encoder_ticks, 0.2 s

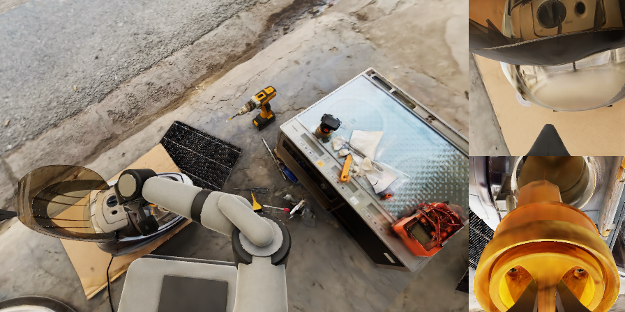R joints -65 5 -74 -88 -49 -35 -72, 386 153 280, 25 4 -97, -41 91 -7, 9. L joints -76 111 -83 -101 33 -19 -61, 282 426 422, 32 -43 -84, -93 -33 -18, 0. Camera 254 -174 935, 38 11 -92, 8 -99 -9
1309,2103,1203,1047,1485,1645,1226,9,1189,3309,1108,898,2428,1832,1353,0

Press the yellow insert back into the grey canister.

1317,2090,1200,1060,1476,1636,1234,0,1189,3309,1108,898,2428,1832,1353,0
